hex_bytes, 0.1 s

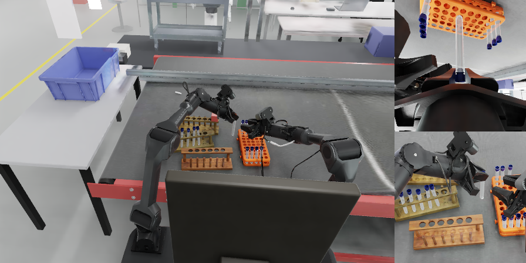R 222 718 945, -70 28 66, -69 1 -73, 31. L 166 691 969, 75 60 26, -34 3 94, 14. Camera 927, 0 63 78, 100 0 0

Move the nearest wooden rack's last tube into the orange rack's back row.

8017FB7FC8008008009B07FE806801800800800E52
